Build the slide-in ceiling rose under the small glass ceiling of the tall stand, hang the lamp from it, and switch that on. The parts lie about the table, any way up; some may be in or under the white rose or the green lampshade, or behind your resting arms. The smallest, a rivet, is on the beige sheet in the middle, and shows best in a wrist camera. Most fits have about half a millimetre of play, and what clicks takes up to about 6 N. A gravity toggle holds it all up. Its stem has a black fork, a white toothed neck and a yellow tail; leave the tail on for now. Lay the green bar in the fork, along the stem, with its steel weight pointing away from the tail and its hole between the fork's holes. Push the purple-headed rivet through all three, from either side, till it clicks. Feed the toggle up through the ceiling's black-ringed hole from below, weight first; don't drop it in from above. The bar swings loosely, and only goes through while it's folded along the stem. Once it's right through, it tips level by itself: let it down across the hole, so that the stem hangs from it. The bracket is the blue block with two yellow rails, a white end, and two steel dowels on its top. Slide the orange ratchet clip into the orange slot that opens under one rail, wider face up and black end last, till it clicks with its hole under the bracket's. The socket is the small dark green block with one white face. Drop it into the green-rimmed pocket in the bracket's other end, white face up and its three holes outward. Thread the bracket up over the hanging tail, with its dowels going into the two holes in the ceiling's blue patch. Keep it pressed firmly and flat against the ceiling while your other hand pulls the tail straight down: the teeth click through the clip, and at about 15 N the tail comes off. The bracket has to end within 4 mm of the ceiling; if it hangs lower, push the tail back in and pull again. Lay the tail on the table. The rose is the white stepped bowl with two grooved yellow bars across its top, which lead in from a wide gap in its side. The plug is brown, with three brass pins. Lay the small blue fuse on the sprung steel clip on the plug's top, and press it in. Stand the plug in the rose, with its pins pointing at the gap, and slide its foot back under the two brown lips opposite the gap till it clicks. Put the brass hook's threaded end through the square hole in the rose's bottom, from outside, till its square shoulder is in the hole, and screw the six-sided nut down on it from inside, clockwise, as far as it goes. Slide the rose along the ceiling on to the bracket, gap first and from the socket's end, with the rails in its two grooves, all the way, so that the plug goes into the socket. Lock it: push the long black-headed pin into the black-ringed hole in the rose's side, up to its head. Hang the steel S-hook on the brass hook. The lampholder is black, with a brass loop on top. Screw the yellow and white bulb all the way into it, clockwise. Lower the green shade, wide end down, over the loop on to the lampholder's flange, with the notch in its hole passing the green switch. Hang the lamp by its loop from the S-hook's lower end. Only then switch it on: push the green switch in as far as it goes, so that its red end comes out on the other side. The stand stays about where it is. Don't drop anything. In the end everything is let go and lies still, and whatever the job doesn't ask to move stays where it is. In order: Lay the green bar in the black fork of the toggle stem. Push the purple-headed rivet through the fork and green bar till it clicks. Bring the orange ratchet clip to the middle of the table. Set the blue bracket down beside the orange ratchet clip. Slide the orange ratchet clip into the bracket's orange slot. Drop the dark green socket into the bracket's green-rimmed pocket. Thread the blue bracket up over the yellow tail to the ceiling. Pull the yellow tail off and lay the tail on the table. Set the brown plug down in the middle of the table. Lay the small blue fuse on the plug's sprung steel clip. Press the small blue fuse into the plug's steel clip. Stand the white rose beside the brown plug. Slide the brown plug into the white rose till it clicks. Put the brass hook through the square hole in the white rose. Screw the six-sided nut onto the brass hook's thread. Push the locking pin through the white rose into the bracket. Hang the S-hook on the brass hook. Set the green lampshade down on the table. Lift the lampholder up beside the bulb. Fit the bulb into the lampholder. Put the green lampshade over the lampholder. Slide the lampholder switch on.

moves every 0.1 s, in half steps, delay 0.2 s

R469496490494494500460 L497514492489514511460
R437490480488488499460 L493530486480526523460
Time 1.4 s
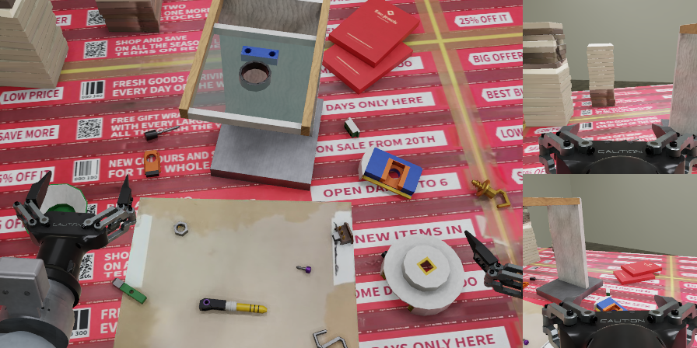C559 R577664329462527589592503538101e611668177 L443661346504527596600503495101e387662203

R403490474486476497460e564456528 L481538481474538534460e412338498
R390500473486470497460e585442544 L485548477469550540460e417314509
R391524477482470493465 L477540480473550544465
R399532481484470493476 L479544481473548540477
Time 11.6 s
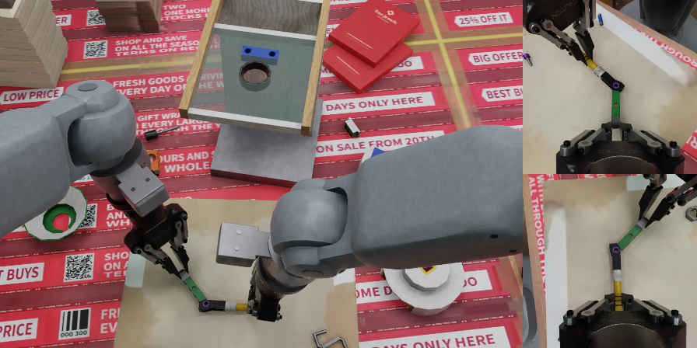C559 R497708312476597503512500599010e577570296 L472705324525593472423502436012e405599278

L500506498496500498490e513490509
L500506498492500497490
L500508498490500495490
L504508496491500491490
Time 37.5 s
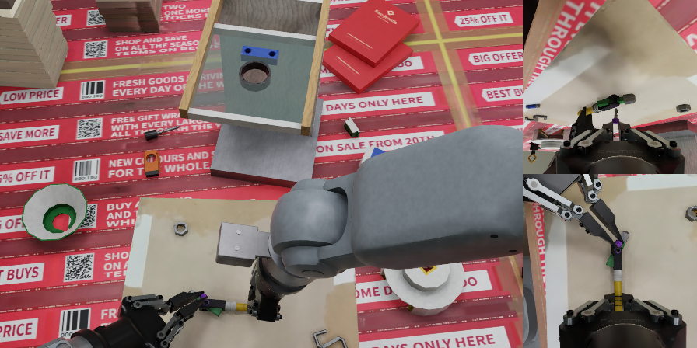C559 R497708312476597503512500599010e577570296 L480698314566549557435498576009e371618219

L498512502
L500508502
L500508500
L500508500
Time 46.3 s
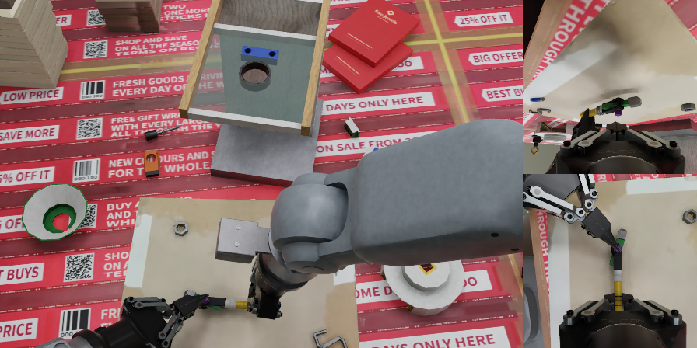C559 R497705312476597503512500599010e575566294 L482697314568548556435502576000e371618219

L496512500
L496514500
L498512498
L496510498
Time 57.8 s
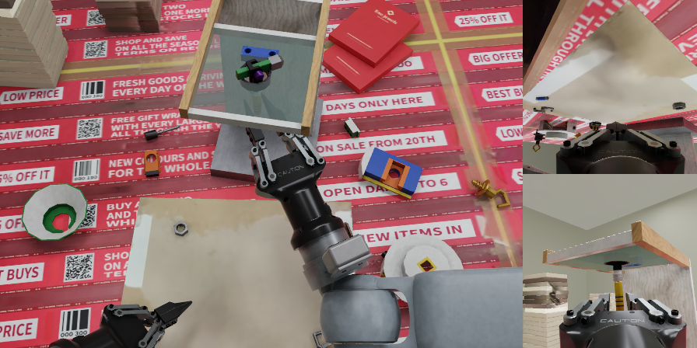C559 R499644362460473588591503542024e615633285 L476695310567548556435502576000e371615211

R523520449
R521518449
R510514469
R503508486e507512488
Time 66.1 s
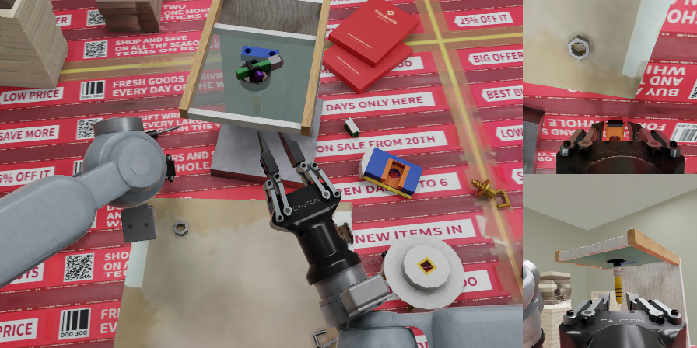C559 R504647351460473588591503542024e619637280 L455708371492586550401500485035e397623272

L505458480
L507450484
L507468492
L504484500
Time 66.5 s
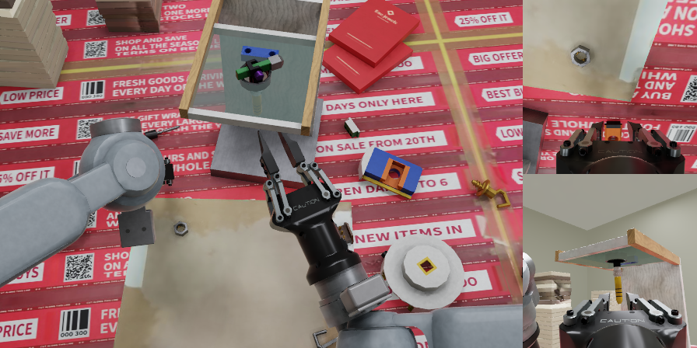C559 R504647351460473588591503542024e619637280 L455703366492587549401499484035e396621271

L502492504
L500492504
L500492504
L500492504
L502492504
L502492504
L502492504
L502492504
L502492502
L500494502
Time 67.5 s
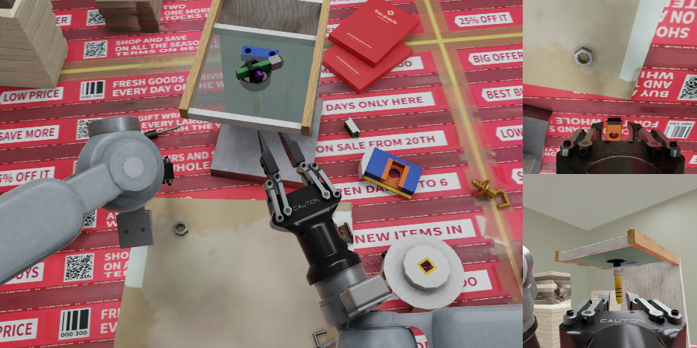C559 R504647351460473588591503542024e619637280 L455702366492586550401500485035e395620270

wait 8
L500498500
hold
hold
hold
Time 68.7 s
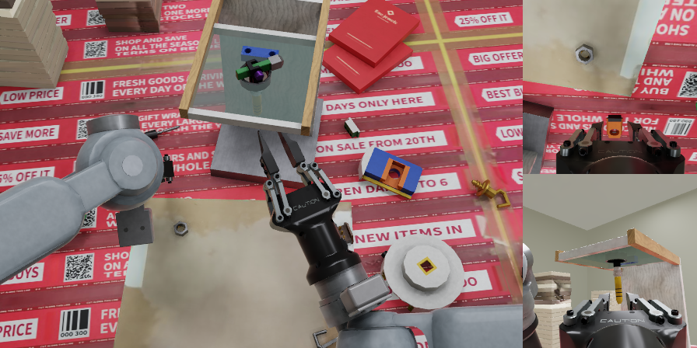C559 R504647351460473588591503542024e619637280 L455700367492586550401500485035e395620270

hold
L499518508
L497534518500498500500
L497540518
L497534516
L497522512
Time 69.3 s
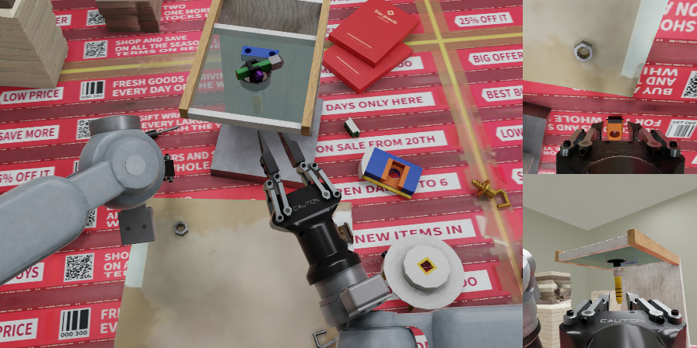C559 R504647351460473588591503542024e619637280 L455705369492586550401500484035e396621271

L497518508
L500508504
L502506500
hold
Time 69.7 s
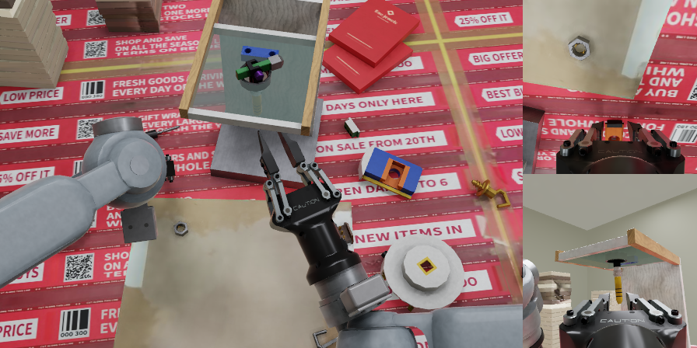C559 R504647351460473588591503542024e619637280 L454708371492586550401500484035e397623272

hold
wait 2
L500504500498500500473
L500504500498500500473
L496502498500500502481
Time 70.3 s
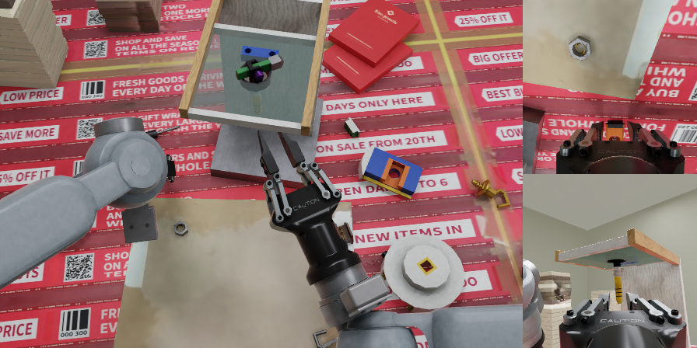C559 R504647351460473588591503542024e619637280 L455708371492586550401500484028e398623273

L496502498500500502482
L496504498500500500482
L496504498498500500482
L496502498
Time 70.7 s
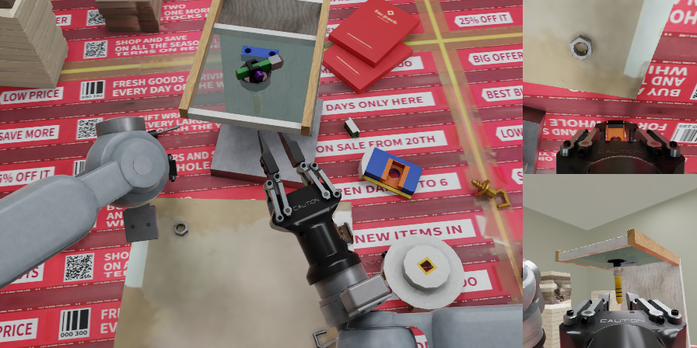C559 R504647351460473588591503542024e619637280 L455708371492586550401500484027e398623273

L496502496
L496504496
L496504496
L498502498
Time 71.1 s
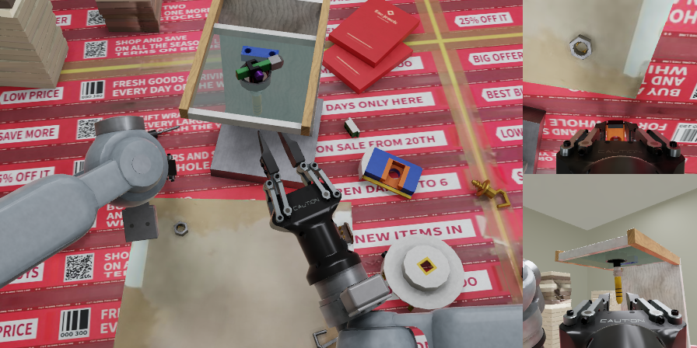C559 R504647351460473588591503542024e619637280 L455708371492586550401500484027e398623273

L498502498
L496504496
L496504496
L498502498
L496502498
L496504496
L498504496
L498502498
L496502498
L496504496
L498504496
L498502498
L496502498
L496504496
L498504496
L498502498
L496502498
L496504496
L498504496
L498502498
L496502498
L496504496
L498502496500498500514
L498502496500498500510
L498502496498500500507
L500502496
L501488488
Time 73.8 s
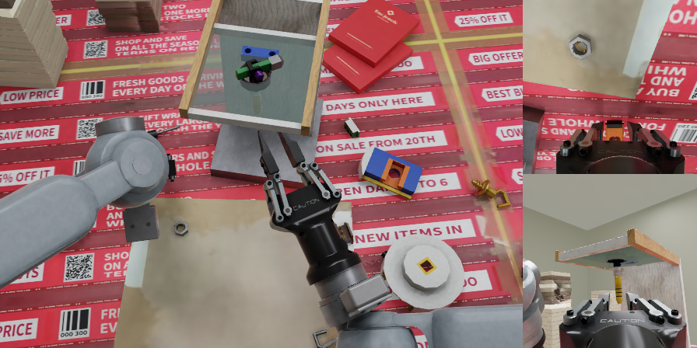C559 R504647351460473588591503542024e619637280 L455708371491586550401499484035e398623273

L503472480
L505460480
L507456480
L505472488
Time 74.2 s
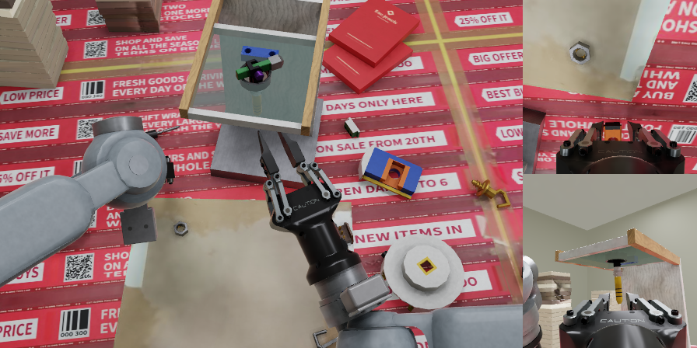C559 R504647351460473588591503542024e619637280 L455704368491587549401499484035e397621272

L502486496
L500496500
hold
hold
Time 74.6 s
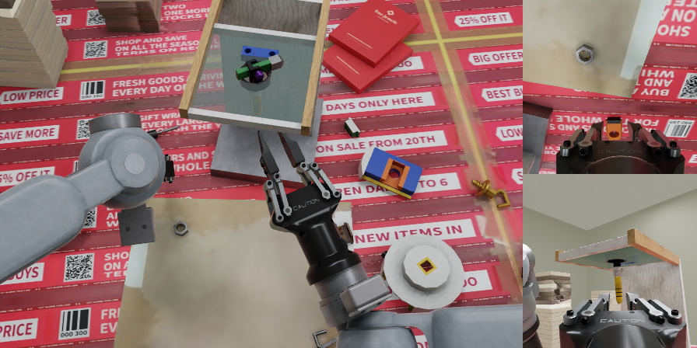C559 R504647351460473588591503542024e619637280 L455701366491587549401499484035e396620271

L500496500
L500496500
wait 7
L497514510
L497528520
L495534520
L495532516
L495522512
L498518506
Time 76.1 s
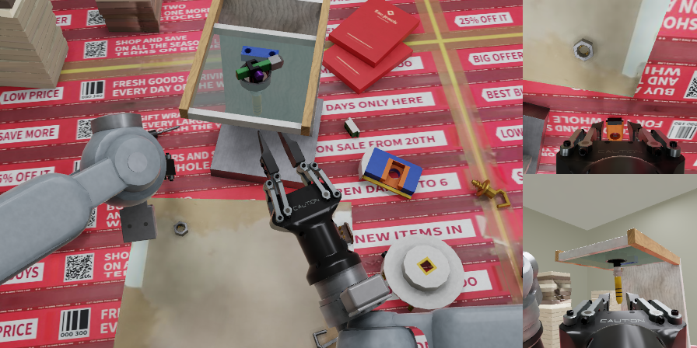C559 R504647351460473588591503542024e619637280 L455705370492586550401500484035e397622272

L500510504
L500506500
hold
hold
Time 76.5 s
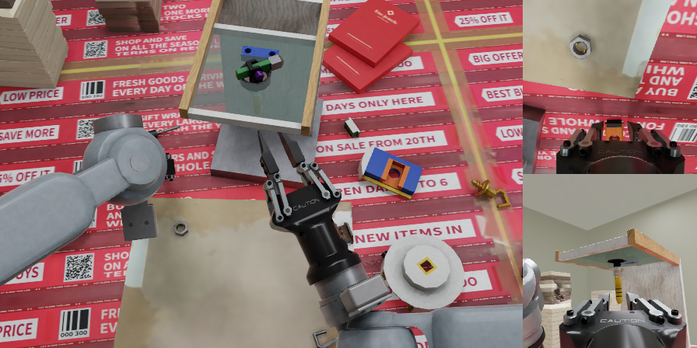C559 R504647351460473588591503542024e619637280 L455707371492586550401500484035e398623273

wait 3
L500502500500500500473
L500502500500500500473
L500502500500500500481
L500502500500500500488
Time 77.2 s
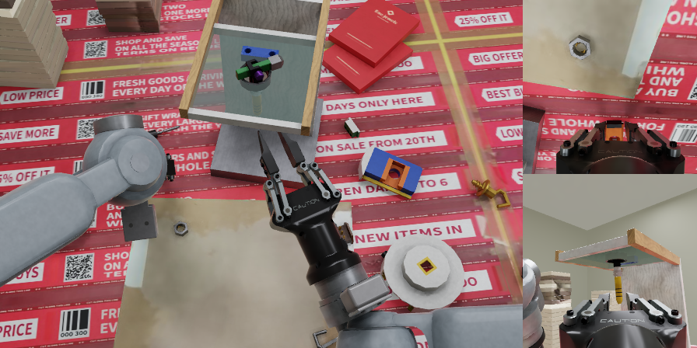C559 R504647351460473588591503542024e619637280 L455708371492586550401500484021e398623273

L500502500500500500488
L500502500500500500488
R500500500500500500517 L500480500
R500500500500500500517 L500460500
R491518481505486486512 L522438469498490474490
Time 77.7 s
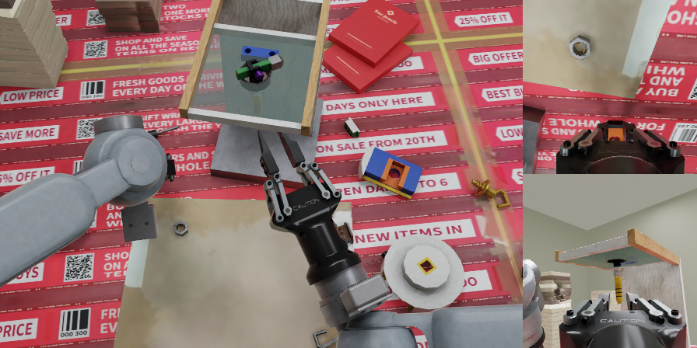C559 R504647351460473588591503542029e620636279 L455707371491587549401499484021e396622271

R482534461508474474500 L544430437495480448490
R487546451510468469500e551476451 L551428417488474435490
R482546445512462469500e547478451 L562432408482474433490
R487552449512464469500 L560430410478474432490
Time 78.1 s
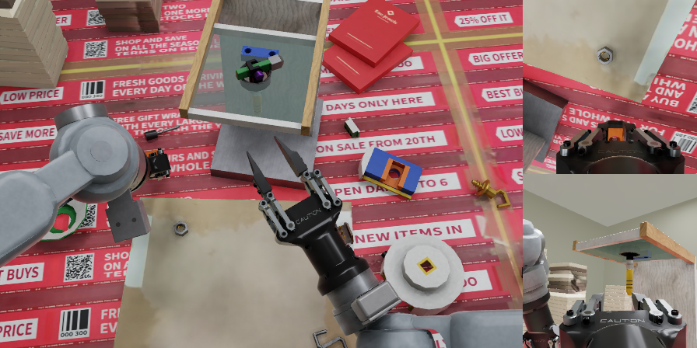C559 R500652344442476578582487556041e625633275 L462695360513589544409528470021e389621263

R487552451516464469500 L558432408474474434490
R485548451518462471500 L556430409468474436490
R487552453518462473500 L558432408464478438490
R489546457520464475500e509498487 L552436415462480443490
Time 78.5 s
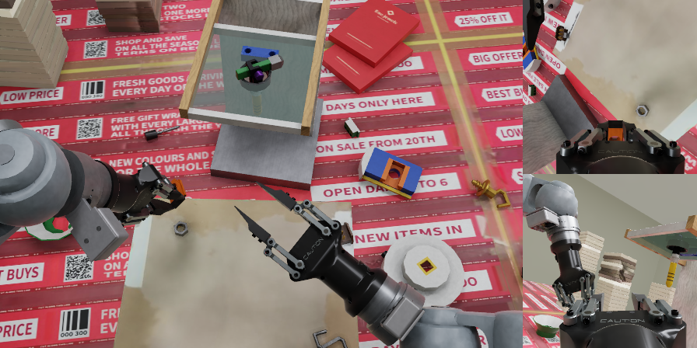C559 R496662332418484556557465574041e631629268 L474682340548582532439557445021e380622248

R491544459520466477500e505504490 L547442419461482449490
R494534474513476485500 L538454440470488464490
R495526482509484489500 L527468458477494476490
R497512492506492494500 L515480479489498487490
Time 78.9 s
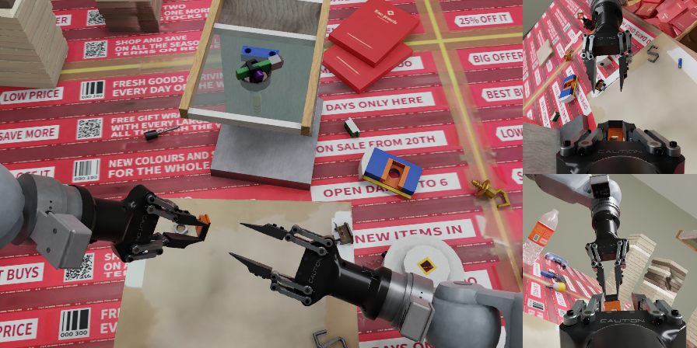C559 R493670323406492533532449580041e633627266 L484671325571567520469556423021e376622238

L502492494e500510494
L500494498
L500494498
L502496498
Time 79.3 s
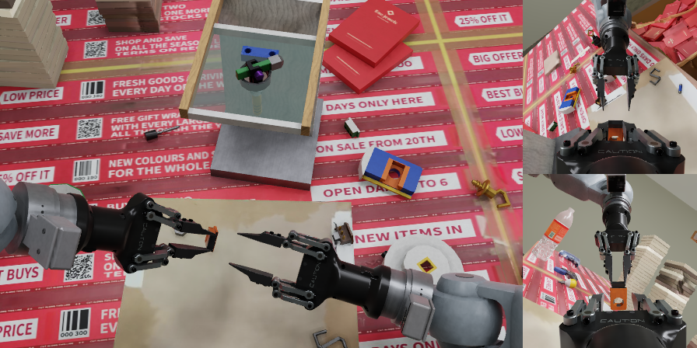C559 R492672321405494529528446579041e632627267 L485669322575564517473553420021e375623236

L502496500
hold
L500496500
L500496500
L500496500
L500496500
L500496500
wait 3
R486498505
R471498512
R465494516
R469494516
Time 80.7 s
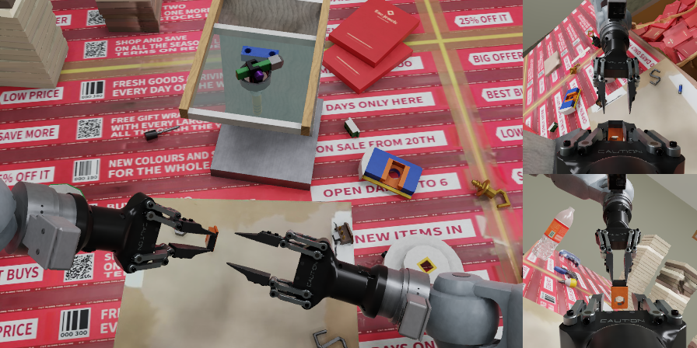C559 R491672322404494529528446580041e632628268 L485668322575564517472554420021e375624236

R477496511e492516505
R486496507e496516500
R496500504
hold
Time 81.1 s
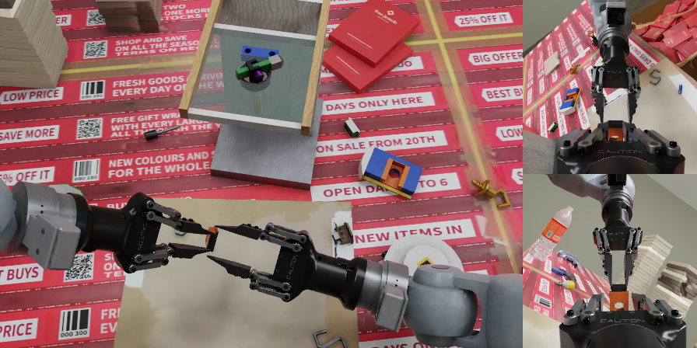C559 R485671324404493529528446579041e629630272 L485668322575564517472554420021e375624236

hold
hold
R500500502500500498471
R500500502500500498471
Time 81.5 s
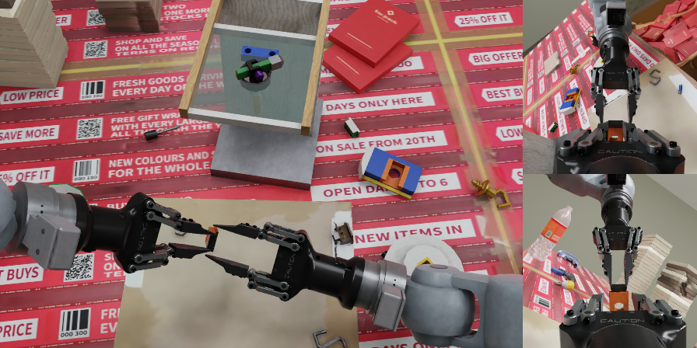C559 R485671324405493529528446579041e628631272 L485668322575564517472554420021e375624236

R500498502500500500479
R500498500500500500486
R500498500500500500486
R498498500500500500486
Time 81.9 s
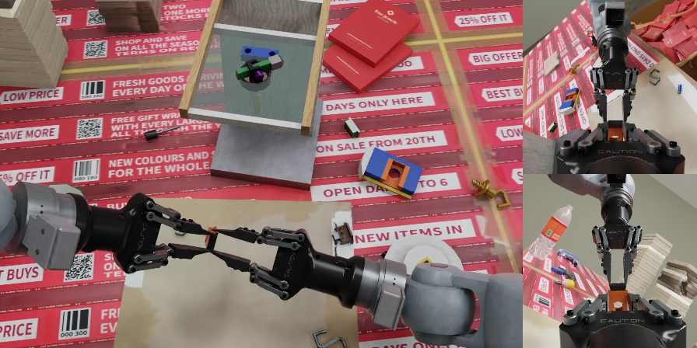C559 R485671325404494529528446579027e628631272 L485668322575564517472554420021e375624236

R498498500 L500500500500500500514
R500498498 L500498500500500500510
R500498498 L500498500500500500507
hold
L486488495
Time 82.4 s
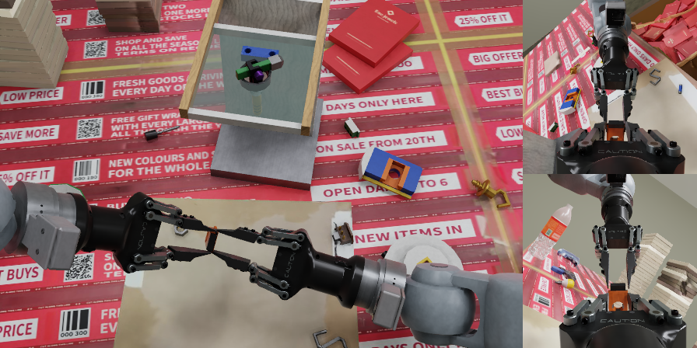C559 R485672325405494529528446579027e628631272 L485668322575564517472554420030e375623236

L470476492
L460470493
L462470494
L476482496
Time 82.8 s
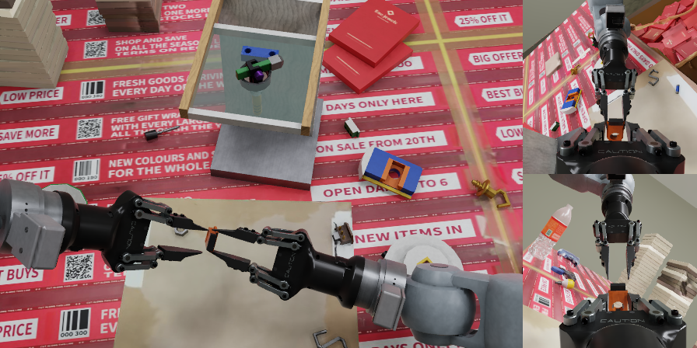C559 R485671324405494529528446579027e628631272 L481664321575564517472554421030e374622233

L492494499
hold
hold
R506508500515500485490
